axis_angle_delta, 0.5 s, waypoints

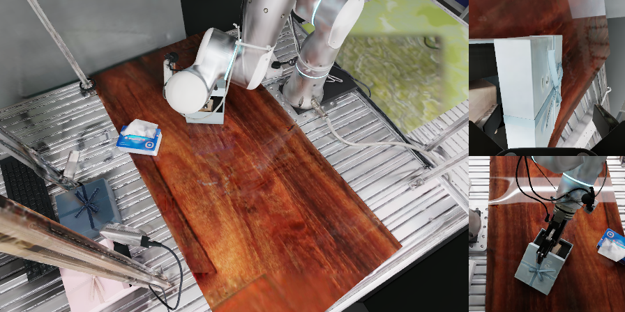R 353 -165 99, -35 -61 -71, -35 -61 71, 96. Camera 610 508 893, -23 -39 -89, -88 47 3

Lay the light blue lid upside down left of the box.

position: -0.5 -1.5 1.1; rotation: -0.87 0.49 0.02 14.9; gripper: 9.6
